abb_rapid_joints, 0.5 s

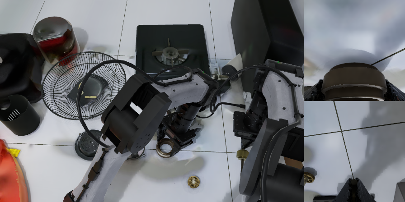R joints -13 95 74 -80 1 -7, 240 -234 106, -20 3 -98, -10 -100 -1, 6. L joints -40 129 97 -84 0 4, 245 -22 23, -34 30 -89, -70 -72 2, 61. Camera -96 -17 779, 55 7 -83, 12 -99 0
T_ROB_R: MoveAbsJ [-12.6,95.4,74.0,-79.9,1.1,-7.3], vmax, fine, tool0;
T_ROB_R: g_MoveTo 6.2;
T_ROB_L: MoveAbsJ [-40.2,129.1,97.2,-84.2,-0.5,3.9], vmax, fine, tool0;
T_ROB_L: g_MoveTo 60.6;

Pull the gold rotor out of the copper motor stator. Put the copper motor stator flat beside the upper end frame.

T_ROB_R: MoveAbsJ [-12.4,95.2,73.8,-80.1,1.3,-7.3], vmax, fine, tool0;
T_ROB_R: g_MoveTo 0.0;
T_ROB_L: MoveAbsJ [-40.3,129.3,96.8,-84.6,-1.6,3.7], vmax, fine, tool0;
T_ROB_L: g_MoveTo 82.0;
